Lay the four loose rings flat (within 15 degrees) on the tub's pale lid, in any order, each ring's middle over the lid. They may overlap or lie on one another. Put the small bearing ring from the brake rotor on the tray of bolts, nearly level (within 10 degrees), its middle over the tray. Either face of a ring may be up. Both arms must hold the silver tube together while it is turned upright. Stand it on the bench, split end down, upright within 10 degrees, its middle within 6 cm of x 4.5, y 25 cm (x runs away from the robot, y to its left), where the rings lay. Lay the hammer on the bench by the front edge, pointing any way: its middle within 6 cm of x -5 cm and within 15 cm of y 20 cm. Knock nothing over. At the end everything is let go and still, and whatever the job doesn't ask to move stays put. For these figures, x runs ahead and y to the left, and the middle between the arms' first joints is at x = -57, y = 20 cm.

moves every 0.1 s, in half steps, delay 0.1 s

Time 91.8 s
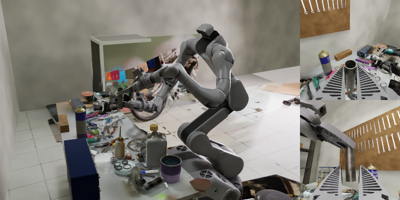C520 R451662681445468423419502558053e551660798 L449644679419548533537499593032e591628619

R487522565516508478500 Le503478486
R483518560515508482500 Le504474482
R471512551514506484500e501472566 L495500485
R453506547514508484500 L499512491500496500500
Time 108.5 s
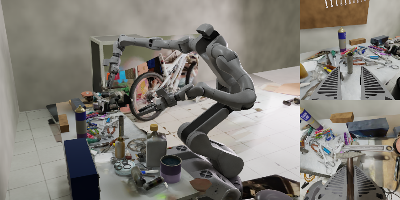C520 R418671784483587454444530577019e511603829 L480672665412546508510502599059e633629622

R529490438500480500490
R536490426498476499490
R523492449500484500490
R523492449500484500490
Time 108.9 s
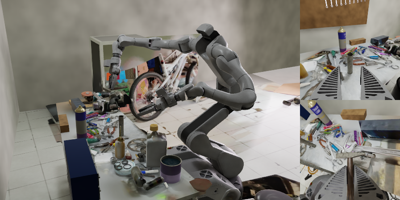C520 R423670773490587452435530569019e510603827 L480672665412546508510502599059e633629622

R531492439501480498490
R537490426499476497490
R521490448498482499490e490484492
R521490448499482502490e490484492
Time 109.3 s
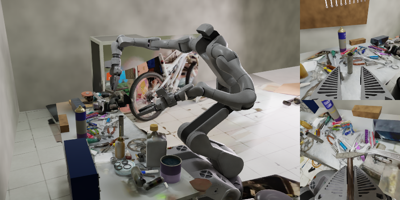C520 R430671763498588452427531561019e508602825 L480672665412546508510502599059e633629622

R517476436499480504490
R530482424497476501490
R522490446497484501490
R522494446497484501490
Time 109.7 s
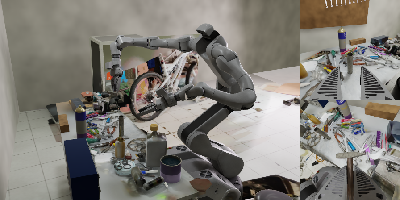C520 R435669751504588453420531551019e505600821 L480672665412546508510502599059e633629621

R530498436500480500490
R538498424498474499490e482484472
R524494445497482501490e487480483
R514488445497484503490
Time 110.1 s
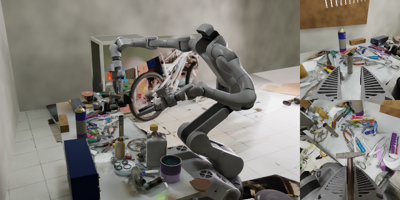C520 R441671742511588454415532542019e503599817 L480672665412546508510502599059e633629621

R523498436499478502490
R534508425498474499490
R522502446498482499490
R520510450500486500490
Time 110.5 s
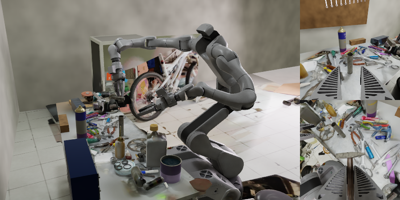C520 R446671731517588456410532531019e500598812 L480672665412546508510502599059e633629621

R524520441499486502490e489494472
R532526431499484502490e488498468
R516508450497490501490
R517516453497492501490
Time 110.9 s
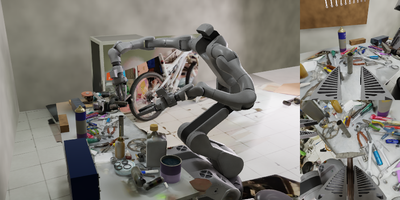C520 R450676720520589458408532523019e498599805 L480672665412546508510502599059e633629621

R524534447499494502490
R532542435499494502490
R527528455
R525532460498494499490
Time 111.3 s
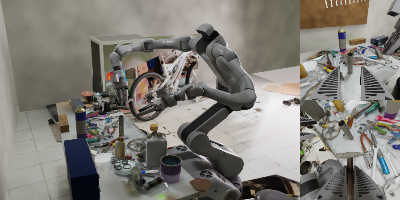C520 R453682712520589459407530521019e497602801 L480672665412546508510502599059e633629621

R522542453
R525550443500494500490
R519532458e499510474
R519536458
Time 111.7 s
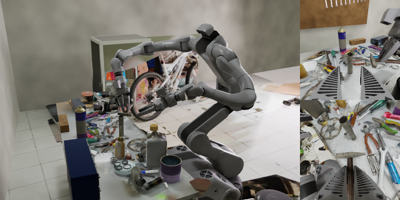C520 R457691705521590461406530519019e497606795 L480672665412546508510502599059e633629621

R515544454499496504490
R523548449497494501490
R518528462
R511528474
